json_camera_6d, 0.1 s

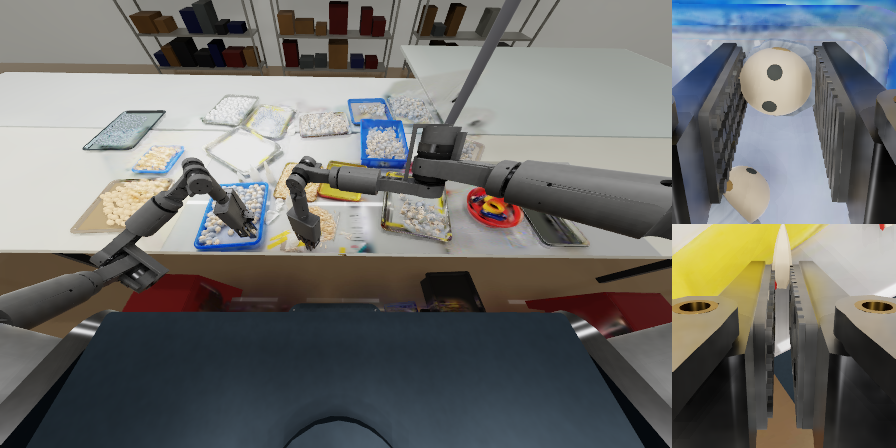R -99 85 718, -1 56 83, 87 42 -27, 4. L -328 32 738, 7 53 84, 11 84 -54, 23. Base. Head 0 57. Camera 666, 1 -54 -84
{"right": {"position": [-0.099, 0.085, 0.718], "rotation": [0.496, -0.719, 0.488, 0.868, 0.416, -0.270], "gripper": 0.004}, "left": {"position": [-0.328, 0.032, 0.738], "rotation": [0.991, -0.132, -0.003, 0.110, 0.837, -0.537], "gripper": 0.023}, "base": [0.000, 0.000, 0.000], "head": [0.000, 0.998]}

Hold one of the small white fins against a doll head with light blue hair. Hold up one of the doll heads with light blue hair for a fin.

{"right": {"position": [-0.094, 0.077, 0.705], "rotation": [0.493, -0.722, 0.485, 0.870, 0.410, -0.274], "gripper": 0.000}, "left": {"position": [-0.329, 0.023, 0.721], "rotation": [0.991, -0.132, 0.000, 0.111, 0.834, -0.541], "gripper": 0.017}, "base": [0.000, 0.000, 0.000], "head": [0.000, 0.997]}
